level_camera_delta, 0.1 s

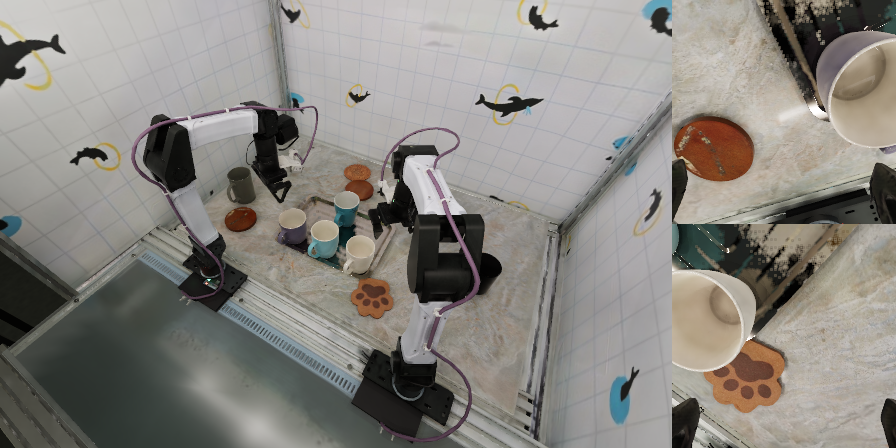R 150 610 522, -7 100 6, 97 5 24, 96. L -194 626 705, -2 100 -2, 56 0 -83, 95. Camera 783, 0 74 67, 100 0 0

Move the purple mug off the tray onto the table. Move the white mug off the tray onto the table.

R445513502493505493501 L540512460501499498501
